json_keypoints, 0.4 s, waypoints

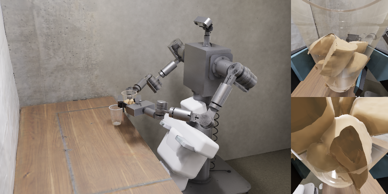R 528 17 178, 29 95 -12, 96 -29 -1, 68. L 525 21 216, 30 -95 -3, -95 -30 0, 76. Camera 1027 1679 890, -32 -88 -34, -94 34 0
{"right": {"points": [494.0, -97.3, 192.5, 486.2, 29.4, 178.4, 570.3, 4.1, 177.8]}, "left": {"points": [489.6, 135.7, 220.6, 479.5, 6.9, 216.7, 571.3, 35.6, 216.3]}}

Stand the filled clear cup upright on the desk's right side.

{"right": {"points": [494.6, -99.7, 192.3, 488.1, 26.9, 178.3, 570.8, 1.5, 177.9]}, "left": {"points": [489.0, 135.0, 220.8, 476.6, 5.2, 217.0, 573.8, 36.0, 216.9]}}
